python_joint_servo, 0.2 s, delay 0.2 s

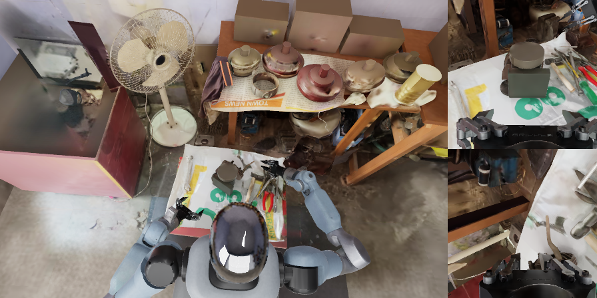R joints -39 42 -1 92 155 -15 37, 574 -167 182, 56 59 -57, -61 -18 -78, 30. L joints 106 -50 -42 -137 -26 31 14, 319 173 213, 65 -45 -61, -56 -83 0, 103. Camera -87 40 1472, 50 1 -87, 5 -100 2
right.servo_j([-0.683, 0.731, -0.015, 1.605, 2.699, -0.263, 0.644])
right.gripper.move(0.030)
left.servo_j([1.856, -0.870, -0.730, -2.388, -0.445, 0.549, 0.252])
left.gripper.move(0.103)

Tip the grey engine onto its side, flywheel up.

finish()
